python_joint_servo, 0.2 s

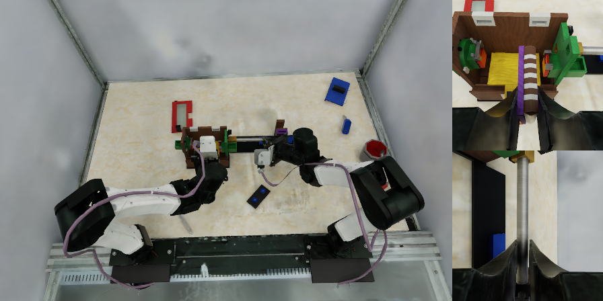R joints 24 84 28 33 -27 -76, 345 -102 108, 56 75 -35, 55 -2 83, 13. L joints -62 78 34 16 -57 -26, 274 81 141, 97 -4 -26, -3 -100 4, 16. Camera -194 7 963, 51 2 -86, -2 -100 -4
right.servo_j([0.423, 1.473, 0.483, 0.572, -0.477, -1.318])
right.gripper.move(0.013)
left.servo_j([-1.086, 1.359, 0.589, 0.282, -0.991, -0.451])
left.gripper.move(0.016)

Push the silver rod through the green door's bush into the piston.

right.gripper.move(0.000)
left.servo_j([-0.999, 1.463, 0.594, 0.421, -0.921, -0.366])
left.gripper.move(0.000)
